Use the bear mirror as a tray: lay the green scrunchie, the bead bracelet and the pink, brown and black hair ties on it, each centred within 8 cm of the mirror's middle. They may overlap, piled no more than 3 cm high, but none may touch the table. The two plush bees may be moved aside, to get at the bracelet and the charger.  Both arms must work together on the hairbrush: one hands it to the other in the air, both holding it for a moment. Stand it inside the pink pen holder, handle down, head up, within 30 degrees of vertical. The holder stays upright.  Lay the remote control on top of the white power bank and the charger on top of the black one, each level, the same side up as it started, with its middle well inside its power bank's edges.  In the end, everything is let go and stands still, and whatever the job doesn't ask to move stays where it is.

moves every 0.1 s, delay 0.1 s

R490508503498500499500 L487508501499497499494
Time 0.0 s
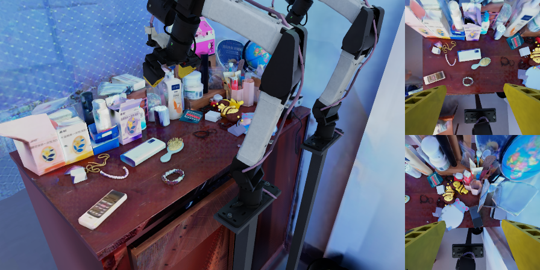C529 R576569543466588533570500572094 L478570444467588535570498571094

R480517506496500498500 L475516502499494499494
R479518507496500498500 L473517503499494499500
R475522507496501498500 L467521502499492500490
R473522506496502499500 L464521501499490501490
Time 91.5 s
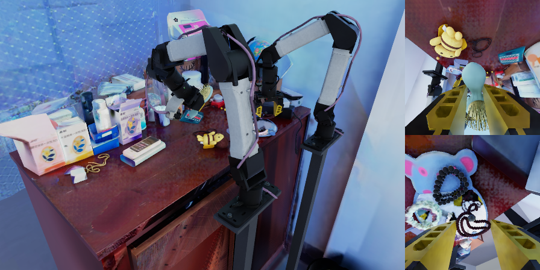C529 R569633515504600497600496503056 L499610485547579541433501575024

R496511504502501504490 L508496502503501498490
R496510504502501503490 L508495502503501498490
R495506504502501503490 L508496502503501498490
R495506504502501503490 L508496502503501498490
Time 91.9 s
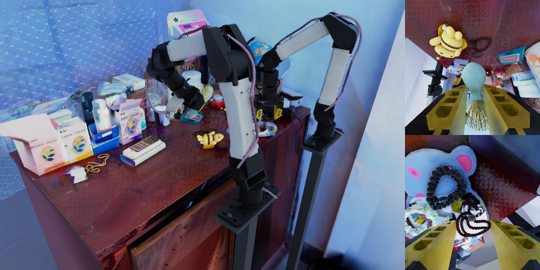C529 R569636516503600498600497502056 L499610485547579540433501575024

R496508503 L508496502503501498490
R497510502 L508496502503501498490
R497509502 L508495502503501498490
R496506503 L507495502503501498490
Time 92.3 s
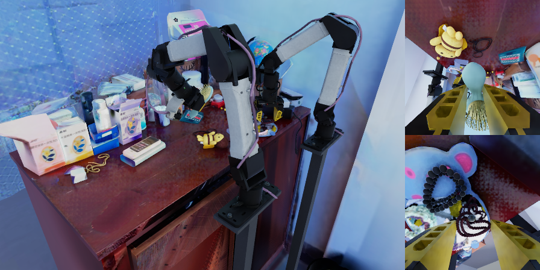C529 R569638516502600498600498502056 L499610485547579540434502575024

R496504503 L505494503503501499490
R496503503 L504494502503500499490
R497503502 L504494502503500499490
R497503502 L504494502503500499490
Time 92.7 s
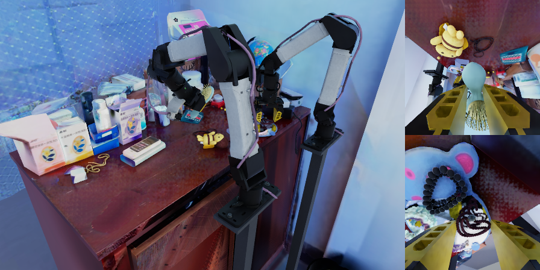C529 R569639516501600499600499502056 L500610485548578540434502575024

R498503501 L504494502503500499490
R499503501 L504494502503500499490
R499503501 L503494502
R499503501 L502495502
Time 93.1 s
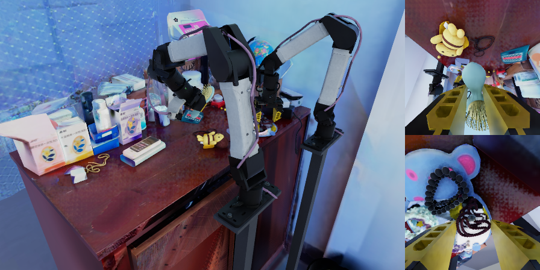C529 R569639516500600499600500502056 L501610485548578540434502575024

R499503501 L500497502
R499502501
R499502501
R500502500
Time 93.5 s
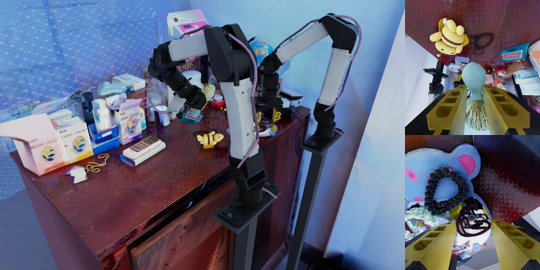C529 R569639516501600499600499502056 L501609485548577541434501575024

R499501501
hold
R499501501500500500514
R499501501500500500511
R499501501500500500508
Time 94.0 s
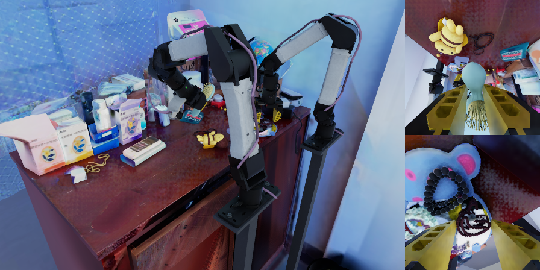C529 R569639516501600499600499502062 L501609485548577542434501575024

hold
hold
hold
R496486502
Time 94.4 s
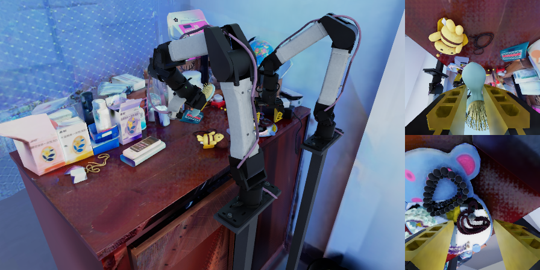C529 R569640516501600499600499501066 L501609485548577542434501575024

R493471504
R493469504
R492463502500499501500
R495460498498498501500
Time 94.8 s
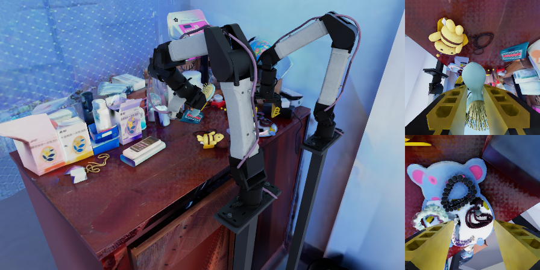C529 R565634518499600500600501501066 L501609485548577542434501575024

R493452497497497503500
R494461496497497503500
R489466493494494506500
R483469490492490509500
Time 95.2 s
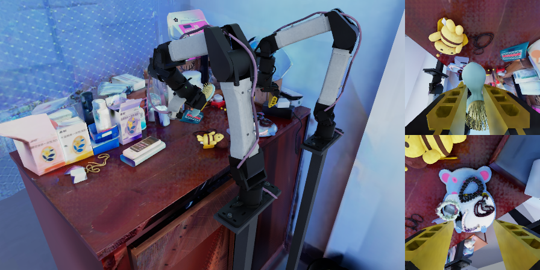C529 R561623519496600498600504503066 L501609485548577542434501575024

R482473492493491510500
R476472492492489513500
R473472491491487514500
R478476493493489511500
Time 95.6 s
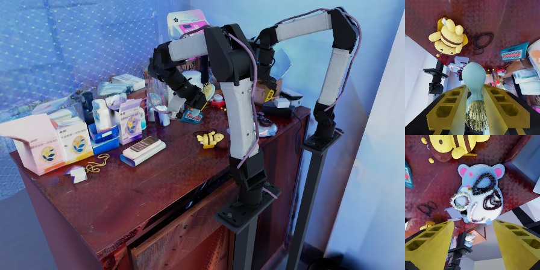C529 R555616518486599491598515511066 L501609485548577542434501575024

R475473493493488514500
R474470491492486516500
R479475493494489513500
R476470492494488515500
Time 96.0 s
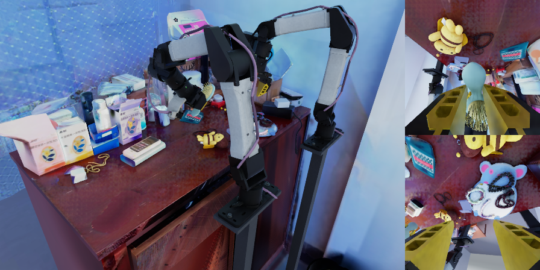C529 R548609517474595483594529520066 L501609485548577542434500575024

R475467491494486517500
R471460492494484521500 L510499512503504499490
R470457491495483523500 L519497524507508499490
R478467491496487517500 L518498523506508499490
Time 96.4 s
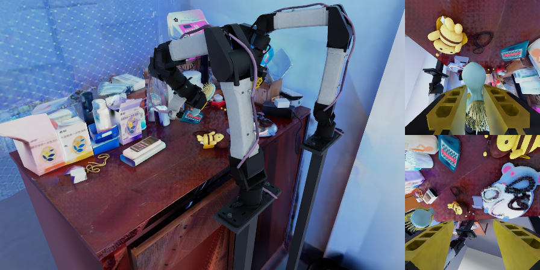C529 R541600516462589475585544528066 L502608487549576542436499576024

R480471488495487516500 L519500524507508497490
R482474487495488515500 L516503522506507497490
R482474488495489515500 L516503521505507497490
R486478490497492512500 L512503516504505498490
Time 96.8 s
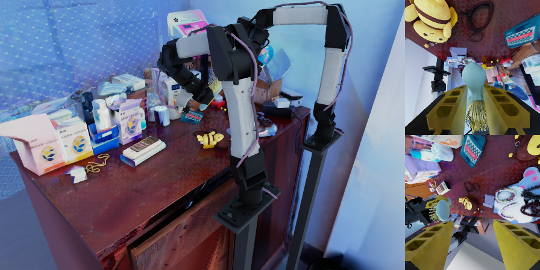C529 R535593514453582467575557535066 L509606494554573543443494582024

R486480489497492512500 L510502513503504498490
R486482488497492512500 L506503510503503498490
R484482488497492512500 L505504509502502498490
R485482490498493512500 L505505508501502498490
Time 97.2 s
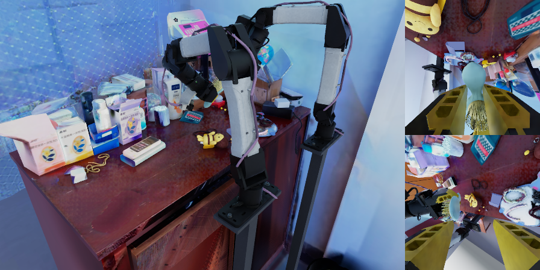C529 R533590512449577462569563536066 L513605497557570543446492584024

R485484490498494511500 L503508504500501499490
R486485490499494510500 L500511501498501500490
R487486489499494510500 L499514498497500501490
R489489493500496507500 L499514498496500500490
